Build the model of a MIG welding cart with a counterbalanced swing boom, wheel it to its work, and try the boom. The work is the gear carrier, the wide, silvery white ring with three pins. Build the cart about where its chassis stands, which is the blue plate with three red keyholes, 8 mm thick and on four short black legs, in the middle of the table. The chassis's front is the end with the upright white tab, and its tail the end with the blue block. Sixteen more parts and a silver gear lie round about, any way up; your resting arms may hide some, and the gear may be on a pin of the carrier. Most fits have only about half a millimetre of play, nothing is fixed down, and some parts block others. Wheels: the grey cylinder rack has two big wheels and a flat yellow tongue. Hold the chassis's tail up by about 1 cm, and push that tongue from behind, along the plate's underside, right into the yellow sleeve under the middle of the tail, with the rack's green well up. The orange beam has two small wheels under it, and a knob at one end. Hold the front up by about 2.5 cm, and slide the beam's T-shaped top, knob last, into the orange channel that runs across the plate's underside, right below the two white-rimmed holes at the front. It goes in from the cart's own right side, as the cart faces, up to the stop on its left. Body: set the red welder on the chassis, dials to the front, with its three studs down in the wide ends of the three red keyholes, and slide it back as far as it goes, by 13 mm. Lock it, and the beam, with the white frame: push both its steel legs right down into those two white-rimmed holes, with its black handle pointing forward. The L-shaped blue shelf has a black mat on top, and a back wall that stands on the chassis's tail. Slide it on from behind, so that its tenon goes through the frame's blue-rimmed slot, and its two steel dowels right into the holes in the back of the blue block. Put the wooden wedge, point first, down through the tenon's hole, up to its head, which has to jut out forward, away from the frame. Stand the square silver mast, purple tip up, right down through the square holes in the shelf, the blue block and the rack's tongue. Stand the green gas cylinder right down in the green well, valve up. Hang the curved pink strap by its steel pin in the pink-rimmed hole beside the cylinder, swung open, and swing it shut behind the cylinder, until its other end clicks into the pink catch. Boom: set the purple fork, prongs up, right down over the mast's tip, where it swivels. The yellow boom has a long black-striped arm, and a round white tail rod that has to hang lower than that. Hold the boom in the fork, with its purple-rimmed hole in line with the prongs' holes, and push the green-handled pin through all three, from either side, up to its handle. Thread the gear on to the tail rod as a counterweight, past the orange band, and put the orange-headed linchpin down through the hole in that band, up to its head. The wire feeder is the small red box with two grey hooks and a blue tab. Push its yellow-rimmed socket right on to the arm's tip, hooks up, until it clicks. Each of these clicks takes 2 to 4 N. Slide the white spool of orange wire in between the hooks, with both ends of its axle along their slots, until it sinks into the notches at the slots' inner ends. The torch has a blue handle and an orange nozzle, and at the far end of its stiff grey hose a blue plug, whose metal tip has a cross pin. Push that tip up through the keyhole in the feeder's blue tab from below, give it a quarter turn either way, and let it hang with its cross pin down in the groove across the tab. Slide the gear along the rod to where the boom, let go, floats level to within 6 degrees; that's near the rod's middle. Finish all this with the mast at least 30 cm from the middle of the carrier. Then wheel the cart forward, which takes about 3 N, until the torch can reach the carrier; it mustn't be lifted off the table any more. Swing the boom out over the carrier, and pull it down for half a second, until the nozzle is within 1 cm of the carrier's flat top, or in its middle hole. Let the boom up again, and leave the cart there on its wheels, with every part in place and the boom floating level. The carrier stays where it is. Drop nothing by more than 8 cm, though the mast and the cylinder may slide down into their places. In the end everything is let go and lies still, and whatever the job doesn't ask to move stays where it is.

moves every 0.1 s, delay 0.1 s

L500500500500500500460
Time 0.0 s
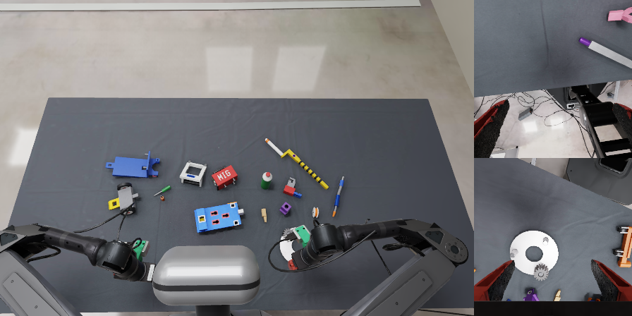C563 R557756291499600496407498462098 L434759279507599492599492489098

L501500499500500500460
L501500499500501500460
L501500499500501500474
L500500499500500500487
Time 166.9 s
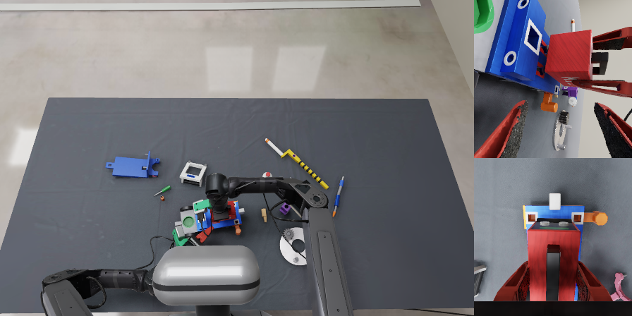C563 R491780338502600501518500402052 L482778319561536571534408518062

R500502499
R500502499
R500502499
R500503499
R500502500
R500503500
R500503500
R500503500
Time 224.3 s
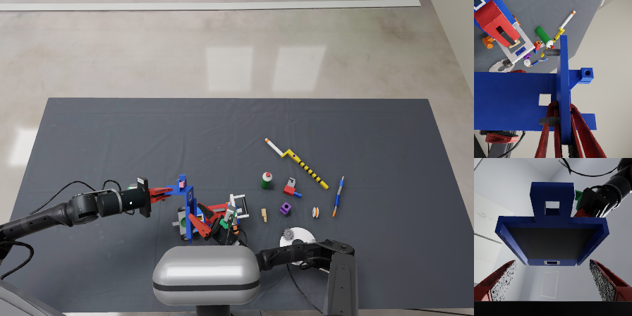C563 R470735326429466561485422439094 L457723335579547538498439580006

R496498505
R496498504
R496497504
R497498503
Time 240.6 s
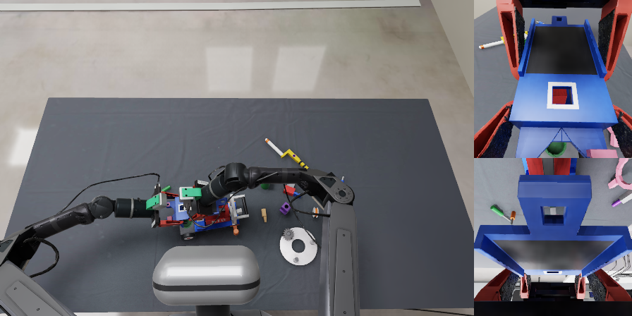C563 R466754334437577489514497401080 L460754331590542511513497401080

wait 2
R499500500500500500518
R499499500500500500518
R499499500500500500516
R502501500
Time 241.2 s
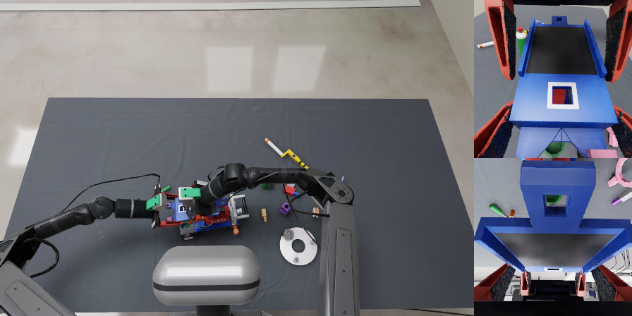C563 R465753333436576489514497401094 L460755331590542510513497401080

R502501501 L500498501
R502501501 L500498501
L500499501
R506495501 L500499501
R510489502
R516479504
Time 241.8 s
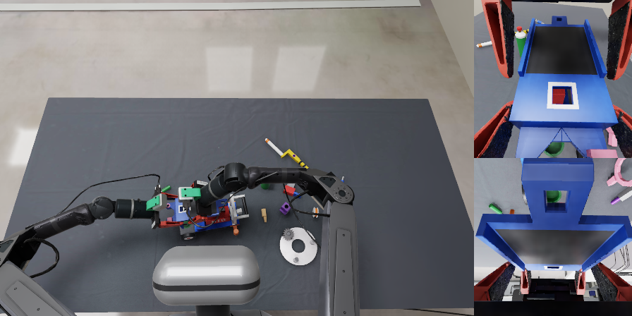C563 R466752333436576488514496401097 L460755330590542510513496401080

R519472505
R516463505501500499479
R511457504501500499479
R505459502502500500465
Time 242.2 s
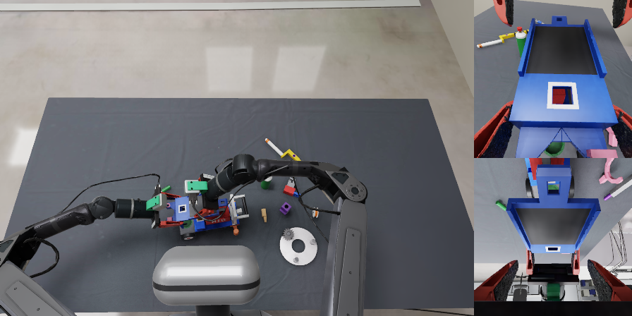C563 R471741334437576488513496401083 L460755330590542510513496401080

R503466501501500500475
R502482500500500500463
R501494501501500500475
R501500501500500500486
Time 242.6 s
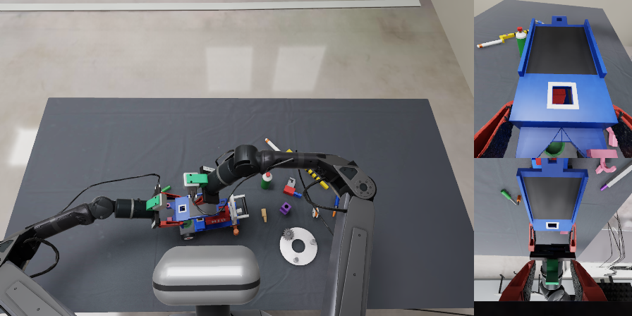C563 R472729334436576489513497401039 L460755330590542510513496401080

hold
hold
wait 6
L498511501500499502490
L496536501501497505490
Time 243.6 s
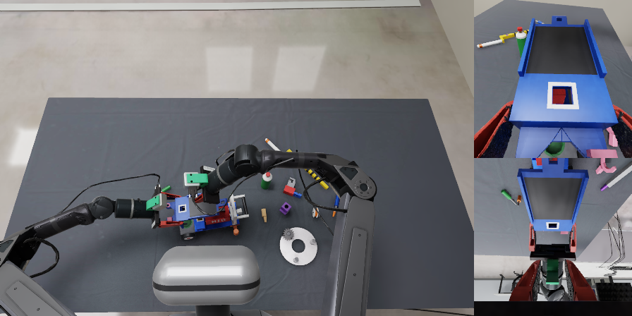C563 R472729335436576489514497401031 L460755331590542510513497401080

L496555498501495507490
L499552492499497506490
L502528491
L504509495
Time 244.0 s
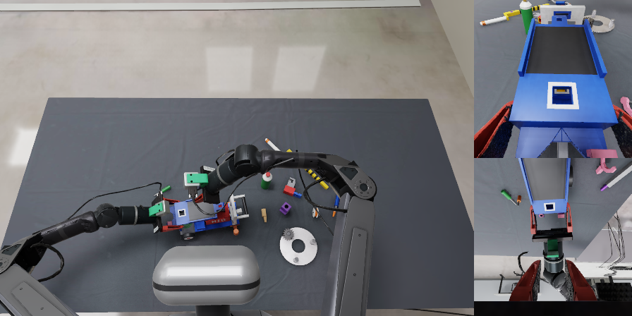C563 R472729335436576489514497401031 L457771331585550516518501402080

L503502499
L503501498
L502501498
L502501498
L502501499
hold
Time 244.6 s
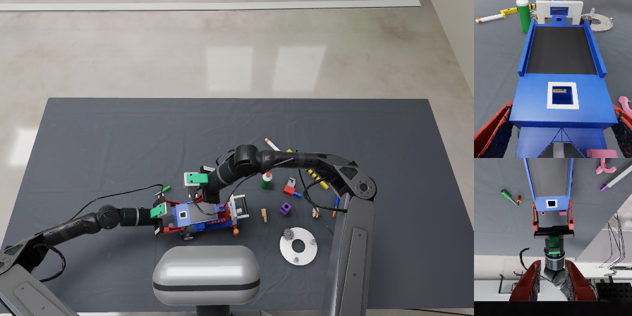C563 R472729335436576489514497401031 L458772330585550516518500402080

hold
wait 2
R501501500
R504503501499499500500
R509506502498498501500
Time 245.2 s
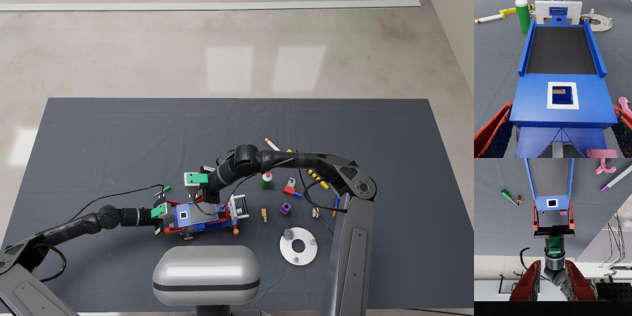C563 R472729335436576489513497401031 L458772330585550515518500402080

R513508504497498502500
R517511505496498503500
R521513506495498504500
R525515507494497505500
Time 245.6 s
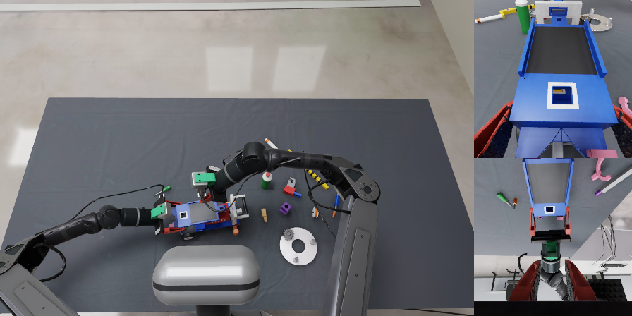C563 R477733335435574483519494402031 L458772330585550515518500402080

R528516507494498506500
R529517507494499507500
R531518507494498509500
R533518508494499510500
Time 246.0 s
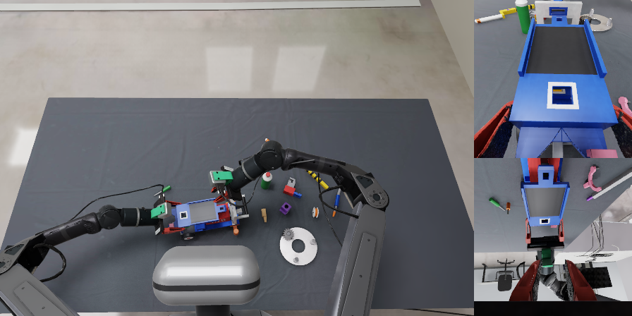C563 R487739337429566473526489404031 L458772330585550515518500402080

R534518508494501511500
R535517507496502511500
R536517507497503511500
R537517508498503512500
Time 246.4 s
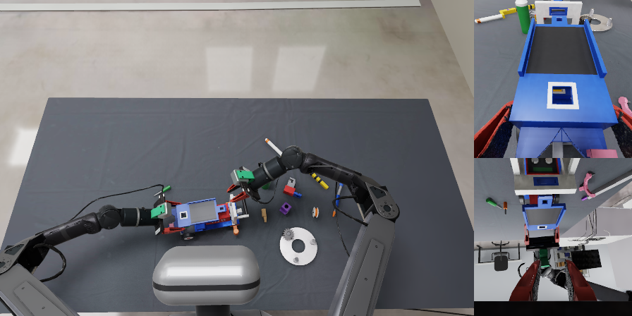C563 R500745340420552469530489405031 L458772330585550515518500402080

R536516508499504512500
R535515507499506511500
R534514506500506510500
R533513506501506508500
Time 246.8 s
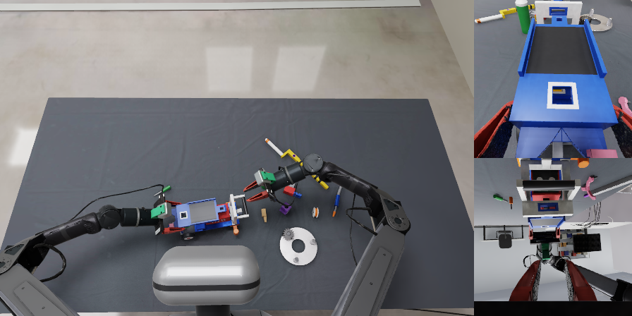C563 R511750342412539472528493404031 L458772330585550515518500402080

R530512506501507507500
R525510505501506506500
R521509504501505505500
R515506503501504503500
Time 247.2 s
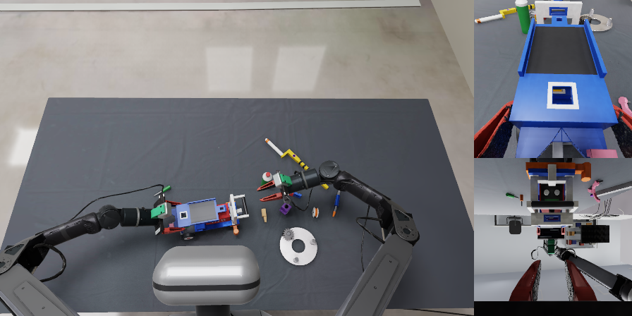C563 R523754344407529479521498402031 L458772330585550515518500402080

R510503502501503502500
R504501501
hold
hold
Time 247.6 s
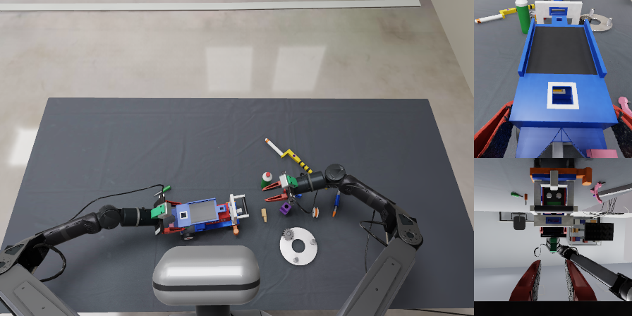C563 R527756345405526483518501402031 L458772330585550515518500402080

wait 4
R493519501
R477561501
R461596493
R457587484497498500500
